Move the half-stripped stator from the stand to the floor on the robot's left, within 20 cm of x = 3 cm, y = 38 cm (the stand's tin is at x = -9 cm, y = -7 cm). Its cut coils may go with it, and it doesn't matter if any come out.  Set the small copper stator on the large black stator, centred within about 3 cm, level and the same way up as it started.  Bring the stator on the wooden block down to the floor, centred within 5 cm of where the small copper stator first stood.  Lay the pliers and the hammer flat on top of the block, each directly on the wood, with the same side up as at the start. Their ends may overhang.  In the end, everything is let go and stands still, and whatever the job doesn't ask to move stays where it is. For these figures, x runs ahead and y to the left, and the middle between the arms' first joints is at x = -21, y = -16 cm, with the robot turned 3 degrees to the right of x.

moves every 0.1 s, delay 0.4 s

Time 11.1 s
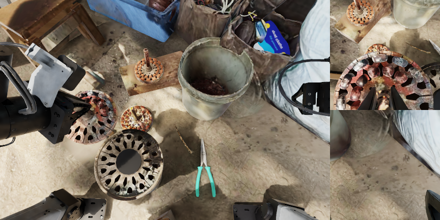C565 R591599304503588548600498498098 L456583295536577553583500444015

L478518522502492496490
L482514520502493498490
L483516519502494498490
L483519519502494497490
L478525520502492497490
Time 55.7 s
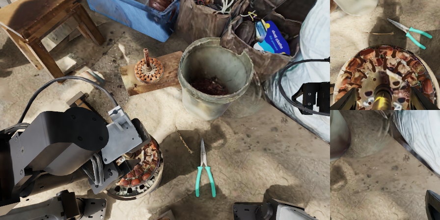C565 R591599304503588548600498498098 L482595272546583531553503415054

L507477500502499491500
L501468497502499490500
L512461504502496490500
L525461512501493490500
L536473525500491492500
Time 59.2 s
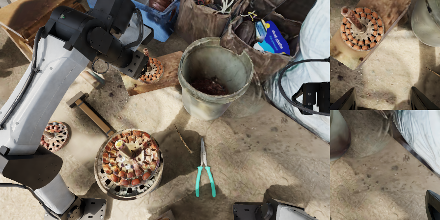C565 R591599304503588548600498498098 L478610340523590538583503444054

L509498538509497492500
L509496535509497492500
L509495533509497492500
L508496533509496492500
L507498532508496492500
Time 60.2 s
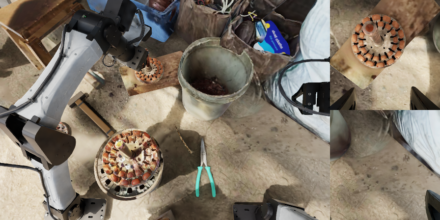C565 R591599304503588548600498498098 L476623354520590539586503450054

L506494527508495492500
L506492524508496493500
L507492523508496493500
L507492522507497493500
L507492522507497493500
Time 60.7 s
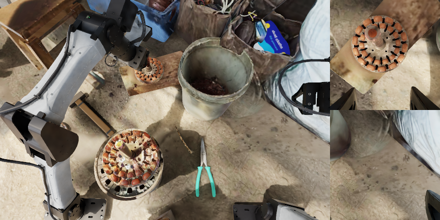C565 R591599304503588548600498498098 L476625356519590539587503451054

L507492522507497493500
L507492522507497493500
L507492522507497493500
L506492520507497494500
L506492517507497494500
L506492517506497494500
L506492516506498494500
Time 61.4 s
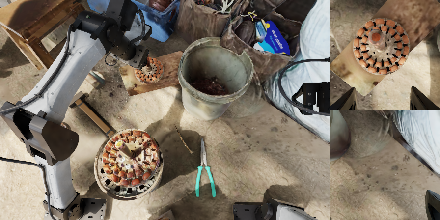C565 R591599304503588548600498498098 L476625358520590540587502452054

L505493515506498495500
L505493515506498495500
L505493515506498495500
L505493515506498495500
L505493515506498495500
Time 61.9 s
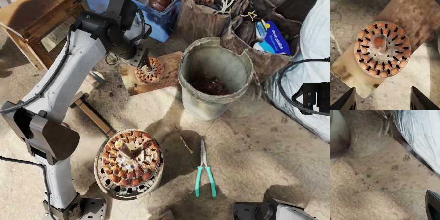C565 R591599304503588548600498498098 L476625359520589541588502452054

L504494513505498495500
L504495512504498496500
L504495511504499496500
L504495510504499496500
L504495510504499496500
L504495510504499496500
L504496510503499496500
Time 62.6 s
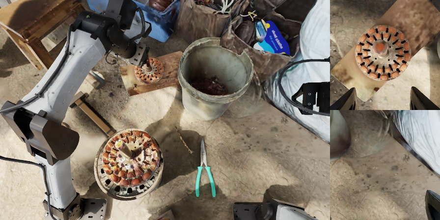C565 R591599304503588548600498498098 L476624360521588543588502453054

L504496510503499496500
L503496509503499497500
L503496508503499497500
L504496508503499497500
L507505514503499497500
L509513520503500497500
L513524527503500497500
L515532531503500497500
L516530532504499496500
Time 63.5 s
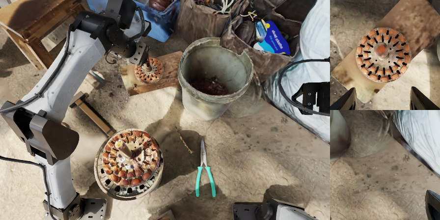C565 R591599304503588548600498498098 L477624361521587544589501454054

L516525531505499496500
L515517528505500495500
L514512526506500495500
L512505522506500495500
L510501518506500496500
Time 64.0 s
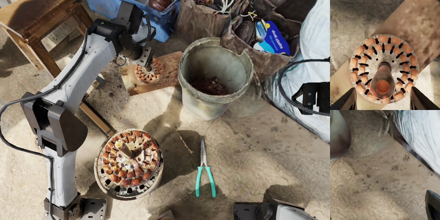C565 R591599304503588548600498498098 L480636368521588543589501454054

L509498515505500496460
L508496512504500496460
L507495510504500496464
L505495510504499497483
L504496510504499498485
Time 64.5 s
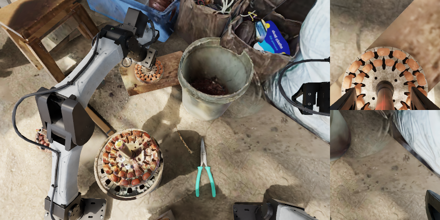C565 R591599304503588548600498498098 L482643373522587544589501454045

L504496510504499498485
L505496510504499497485
L507484514508499496490
L509473518511499494490
L510461523515499492490
L513450527519499491490
L512450527519499491490
L512450527519499491490
L512450527519499491490
L512451527519499491490
L512450527519499491490
L512451526519499491490
L512451526519500491490
L512451526519500491490
L512451526519500491490
L512451526519500491490
L512451526519500491490
L512452526518500491490
L512452526518500491490
L512451526519500491490
L512452525519500491490
L512452525519500491490
L512452525519500491490
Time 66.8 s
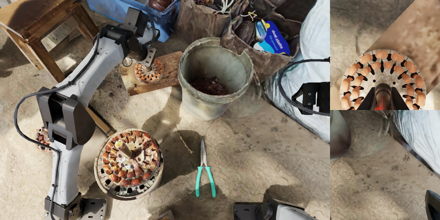C565 R591599304503588548600498498098 L483643373523587544589500454016

L512452525519500491490
L512452525519500491490
L512452525519500491490
L512452525518500491490
L511453524518500492490
L510455522517500492490
L510459521516500493490
L509461519515500493490
L509461518515500493490
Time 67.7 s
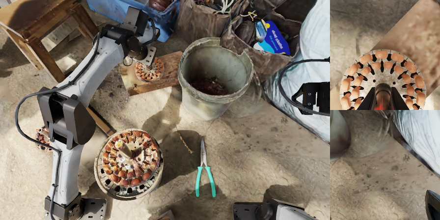C565 R591599304503588548600498498098 L483642375524586546589500454016

L509461518515500493490
L508454516514501494490
L507446513514501494490
L506442498513502495490
L506445485512504495490
L505454483510504496490
L503452473510504496490
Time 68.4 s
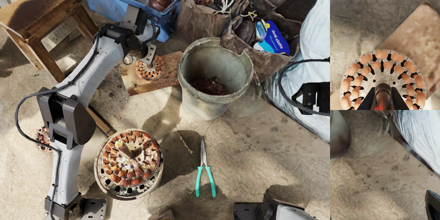C565 R591599304503588548600498498098 L484640375525584547589499455016

L507446469513505495490
L509444466514506494490
L510446464514506494490
L510452467515506493490
L508461468514505494490
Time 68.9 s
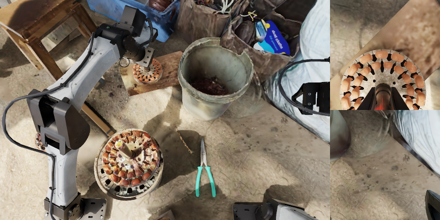C565 R591599304503588548600498498098 L481639368523587544589499454016

L505474470512505494490
L503485472511505495490
L503491474511505495490
L502497478511505495490
L503500482511505494490
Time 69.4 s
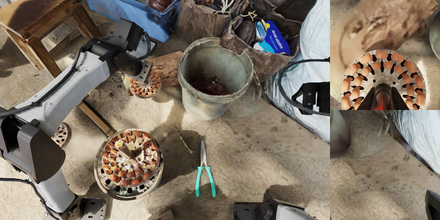C565 R591599304503588548600498498098 L481635350525587542586499450016

L504500487512505494490
L505504491511506494490
L506508494511506494490
L508504498511506493490
L508506499510506493490
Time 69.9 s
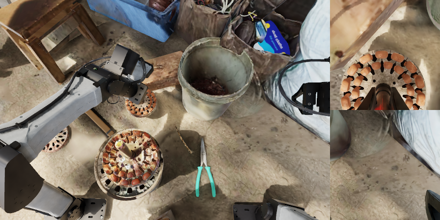C565 R591599304503588548600498498098 L477644335525589538585499447016

L508507500510506494490
L509505502510506494490
L509503503509506494490
L510497506509505494490
L511496507509504494490
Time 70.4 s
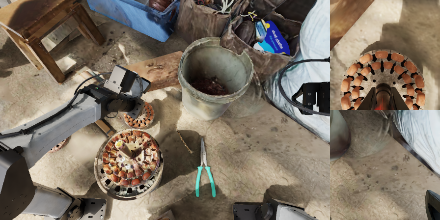C565 R591599304503588548600498498098 L474656328525590536583499444016

L510499505507504495490
L509501504506503495490
L508504503505503496490
L508507503505503496490
L505509498502503498490
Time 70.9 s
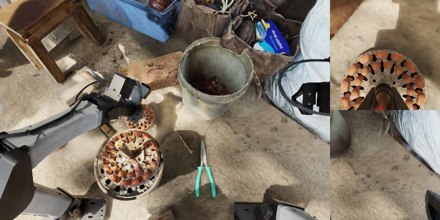C565 R591599304503588548600498498098 L474661327528588538582499442016

L502511493500503499490
L499513488497503501490
L497515484495503502490
L495517481493503503490
L493518479492503504490
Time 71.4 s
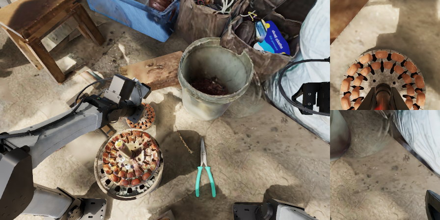C565 R591599304503588548600498498098 L474661328529587541582500442016

L492520477491503504490
L491521475490503505490
L490522472489503506490
L489524470488503506490
L488524470488502506490
L488523470488502506490
L488524470488502506490
L488524470488502506490
L488524470488502506490
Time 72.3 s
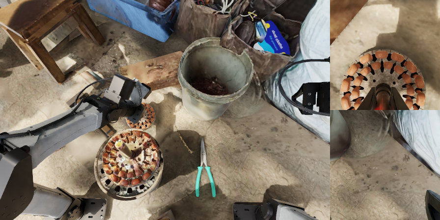C565 R591599304503588548600498498098 L474661328529587541581500442016

L488524470488502506490
L488524470488502506490
L487523471488502506490
L488523473488502506490
L489523475488501506490
L490523476488501506490
L490523476488501506490
L490519485492500506490
L491515494496499505490
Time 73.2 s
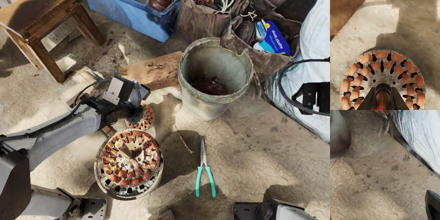C565 R591599304503588548600498498098 L474661327529587541581500442016

L491515493496499505540
L491515493496499505540
L492515493496499505529
L491518492495499506500
L491520492494499506500
L491520492494499506500
L491520492494499506500
L492520492494499506500
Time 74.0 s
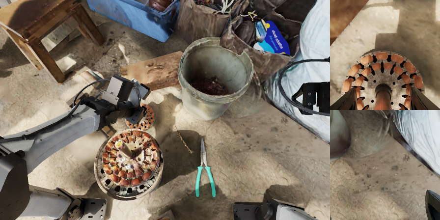C565 R591599304503588548600498498098 L474660327530586542581500442054

L491520492494499506500
L488510487494499506500
L484500482494499506500
R491506496499500500500 L476496472490493504500
R481512491498500500500 L470498463486488503500
R472519486496501500500 L466510463483483504500
R470521483497502500500 L463522465482480505500
R471521483498504500500 L462528470482479506500
R473523483498505499500 L463528476485479507500
